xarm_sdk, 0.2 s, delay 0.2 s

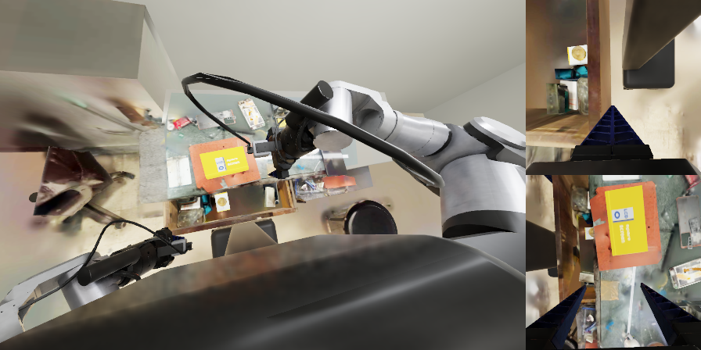R 281 -116 127, 0 34 -94, 100 2 0, 103. L 48 239 -46, 6 -40 -91, -100 -1 -7, 2. Camera 136 10 628, 18 -20 -96, -16 -97 17
right.set_servo_cartesian([281.5, -116.0, 127.0, 179.8, -19.8, 91.4])
right.set_gripper_position(844)
left.set_servo_cartesian([47.9, 238.7, -46.4, -175.8, -23.7, -91.3])
left.set_gripper_position(13)

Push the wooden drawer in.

right.set_servo_cartesian([281.7, -116.0, 127.1, 179.8, -19.8, 91.5])
right.set_gripper_position(850)
left.set_servo_cartesian([114.8, 238.2, -46.3, -169.1, -23.5, -94.4])
left.set_gripper_position(142)
